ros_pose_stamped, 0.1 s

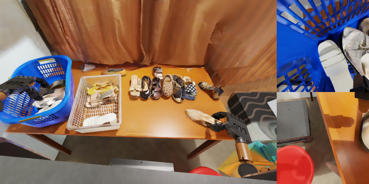R 482 -463 35, 18 53 -83, -63 71 32, 69, tips -93 -70 152, -119 -145 156, -95 -162 150, -37 -90 42, -19 -109 35. L 547 715 158, -12 -19 -98, 76 61 -21, 104, tips -94 61 159, -143 172 147, -118 192 145, -37 90 43, -18 109 35. Base. Head 4 50. Camera 95 3 797, 64 6 -77, 8 -100 -1
right_pose: {position: {x: 0.4825, y: -0.4633, z: 0.0345}, orientation: {x: -0.299, y: 0.909, z: 0.232, w: 0.176}}
right_gripper: {position: 0.0688}
right_thumb: {thumb_x: -0.0934, thumb_y: -0.0704, thumb_z: 0.1519}
right_index: {index_x: -0.1191, index_y: -0.1447, index_z: 0.1556}
right_middle: {middle_x: -0.0949, middle_y: -0.1624, middle_z: 0.1498}
right_ring: {ring_x: -0.0374, ring_y: -0.0904, ring_z: 0.0424}
right_little: {little_x: -0.0189, little_y: -0.1089, little_z: 0.0345}
left_pose: {position: {x: 0.5473, y: 0.7152, z: 0.1577}, orientation: {x: -0.426, y: -0.898, z: 0.110, w: 0.012}}
left_gripper: {position: 0.1043}
left_thumb: {thumb_x: -0.0941, thumb_y: 0.0612, thumb_z: 0.1588}
left_index: {index_x: -0.1434, index_y: 0.1718, index_z: 0.1474}
left_middle: {middle_x: -0.1183, middle_y: 0.1919, middle_z: 0.1452}
left_ring: {ring_x: -0.0366, ring_y: 0.0902, ring_z: 0.0429}
left_little: {little_x: -0.0182, little_y: 0.1088, little_z: 0.0349}
base: {forward: 0.0000, left: 0.0000, turn_left: 0.000}
head: {pan: 0.069, tilt: 0.870}

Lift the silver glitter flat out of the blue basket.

right_pose: {position: {x: 0.4766, y: -0.4597, z: 0.0342}, orientation: {x: -0.301, y: 0.909, z: 0.231, w: 0.175}}
right_gripper: {position: 0.1003}
right_thumb: {thumb_x: -0.0930, thumb_y: -0.0626, thumb_z: 0.1578}
right_index: {index_x: -0.1396, index_y: -0.1673, index_z: 0.1511}
right_middle: {middle_x: -0.1159, middle_y: -0.1878, middle_z: 0.1460}
right_ring: {ring_x: -0.0375, ring_y: -0.0905, ring_z: 0.0422}
right_little: {little_x: -0.0190, little_y: -0.1091, little_z: 0.0344}
left_pose: {position: {x: 0.5472, y: 0.7153, z: 0.1342}, orientation: {x: -0.416, y: -0.903, z: 0.111, w: 0.010}}
left_gripper: {position: 0.1036}
left_thumb: {thumb_x: -0.0938, thumb_y: 0.0613, thumb_z: 0.1587}
left_index: {index_x: -0.1429, index_y: 0.1713, index_z: 0.1476}
left_ring: {ring_x: -0.0366, ring_y: 0.0903, ring_z: 0.0432}
left_little: {little_x: -0.0182, little_y: 0.1090, little_z: 0.0352}
